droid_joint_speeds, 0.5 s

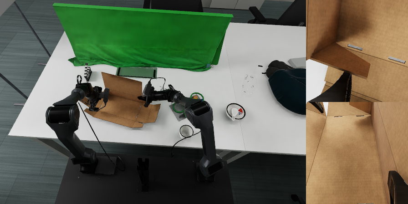R joints 29 128 -81 -90 -41 60, 397 80 64, 18 84 -52, 98 -22 -1, 3. L joints 7 100 -58 -5 39 103, 355 335 48, 26 0 -97, -97 0 -26, 99. Camera -167 -20 934, 52 2 -85, 7 -100 2

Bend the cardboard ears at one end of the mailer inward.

[0.00, 0.00, 0.00, 0.00, 0.00, 0.00, 1.00, 0.08, -0.46, 0.35, 0.10, 0.10, -0.31, 0.00]
